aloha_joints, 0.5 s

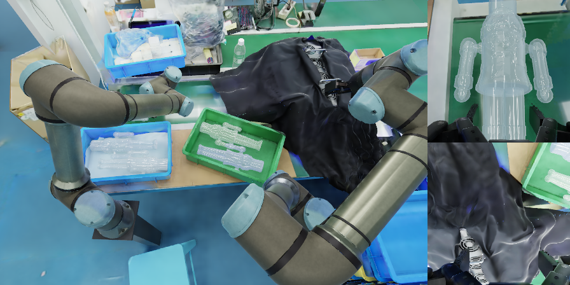R joints 46 -126 111 -94 -71 -40, 375 -440 406, 45 3 -89, 0 100 3, 88. L joints 57 -64 106 -117 -67 55, 553 312 20, 1 47 -88, 100 0 1, 68. Camera -165 -13 1011, 48 0 -88, 3 -100 2
[0.998, -1.109, 1.850, -2.040, -1.173, 0.954, 0.77, 0.798, -2.197, 1.936, -1.649, -1.238, -0.690, 1.00]

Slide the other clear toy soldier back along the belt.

[1.000, -1.105, 1.851, -2.041, -1.172, 0.956, 0.77, 0.798, -2.197, 1.936, -1.649, -1.238, -0.690, 1.00]
